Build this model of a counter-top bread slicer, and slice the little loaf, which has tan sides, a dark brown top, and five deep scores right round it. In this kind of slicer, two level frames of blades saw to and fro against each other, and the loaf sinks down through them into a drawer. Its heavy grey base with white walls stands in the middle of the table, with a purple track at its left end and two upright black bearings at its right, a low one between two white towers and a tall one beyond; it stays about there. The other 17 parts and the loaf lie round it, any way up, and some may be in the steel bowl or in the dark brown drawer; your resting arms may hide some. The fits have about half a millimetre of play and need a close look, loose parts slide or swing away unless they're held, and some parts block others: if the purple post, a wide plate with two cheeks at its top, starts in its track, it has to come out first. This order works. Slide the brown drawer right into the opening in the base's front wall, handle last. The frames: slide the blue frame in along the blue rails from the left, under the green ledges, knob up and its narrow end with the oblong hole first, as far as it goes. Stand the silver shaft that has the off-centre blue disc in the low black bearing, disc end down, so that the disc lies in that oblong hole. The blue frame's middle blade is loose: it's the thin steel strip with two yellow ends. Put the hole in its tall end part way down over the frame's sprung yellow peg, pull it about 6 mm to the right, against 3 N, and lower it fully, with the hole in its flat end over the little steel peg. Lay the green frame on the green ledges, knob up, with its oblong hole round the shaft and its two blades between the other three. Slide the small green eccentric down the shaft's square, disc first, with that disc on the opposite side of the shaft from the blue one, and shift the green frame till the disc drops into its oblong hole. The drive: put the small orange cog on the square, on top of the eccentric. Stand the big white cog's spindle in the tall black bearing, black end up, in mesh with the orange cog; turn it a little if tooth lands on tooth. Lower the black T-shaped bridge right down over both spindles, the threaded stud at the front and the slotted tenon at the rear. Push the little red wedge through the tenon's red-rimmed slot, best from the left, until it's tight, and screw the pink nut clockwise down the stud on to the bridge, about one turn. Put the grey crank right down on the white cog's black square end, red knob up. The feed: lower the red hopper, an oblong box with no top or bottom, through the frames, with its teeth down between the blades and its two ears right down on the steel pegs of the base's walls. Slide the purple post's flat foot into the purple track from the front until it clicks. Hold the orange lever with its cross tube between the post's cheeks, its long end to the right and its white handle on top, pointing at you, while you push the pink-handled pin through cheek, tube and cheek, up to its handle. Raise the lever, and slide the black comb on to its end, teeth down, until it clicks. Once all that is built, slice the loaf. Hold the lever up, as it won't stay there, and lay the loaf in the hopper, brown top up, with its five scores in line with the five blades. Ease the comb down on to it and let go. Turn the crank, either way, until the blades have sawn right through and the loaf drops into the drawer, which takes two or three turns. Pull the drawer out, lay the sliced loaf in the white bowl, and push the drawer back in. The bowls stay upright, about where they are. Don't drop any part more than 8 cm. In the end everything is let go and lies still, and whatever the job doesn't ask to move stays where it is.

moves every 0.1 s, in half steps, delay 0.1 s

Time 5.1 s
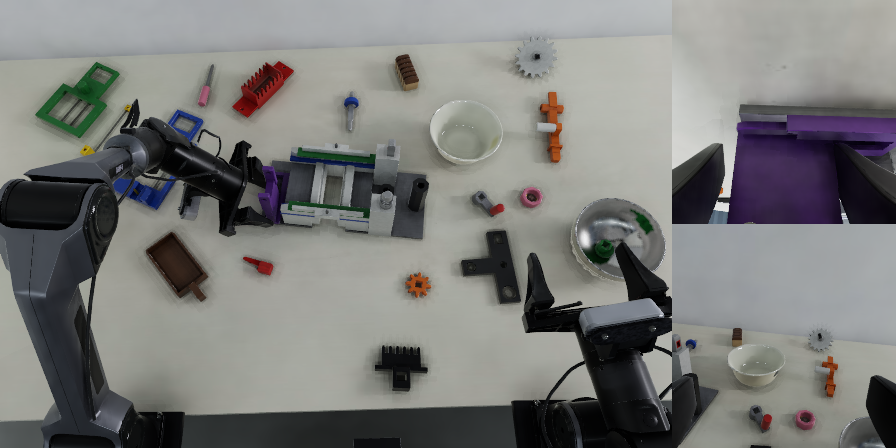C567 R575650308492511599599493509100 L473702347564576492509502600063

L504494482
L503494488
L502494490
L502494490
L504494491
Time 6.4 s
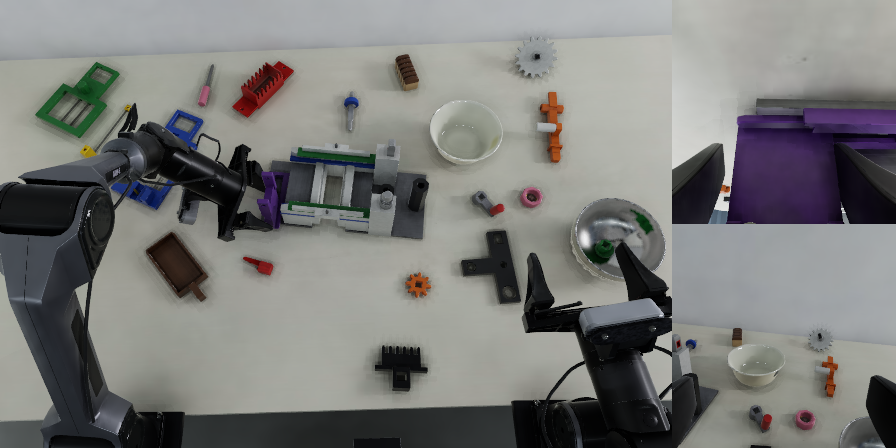C567 R575650308492511599599493509100 L473701345564577493510501599063

L500500498498500500460
L500500498498500500460
L500500498498500500460
L500500498498500500460
L500500492
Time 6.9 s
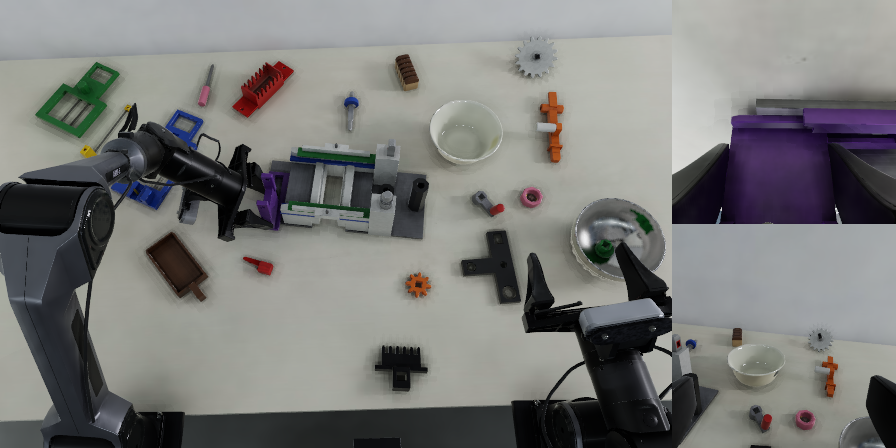C567 R575650308492511599599493509100 L473701345564577493510501599056

L499500485
L498500479
L498500479
L497502487
L496502489
L496500491
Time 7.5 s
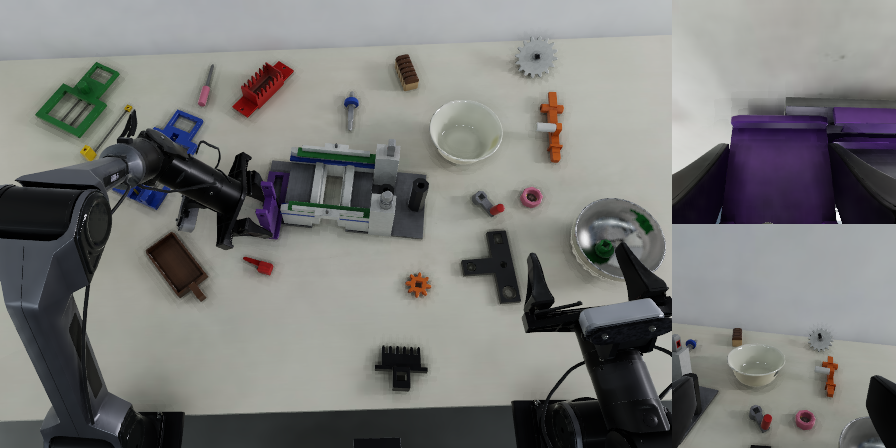C567 R575650308492511599599493509100 L473701340564576490512503599056

L495500495
L495500503
L496500509503496503490
L495500511503496503490
L495500511503496503490
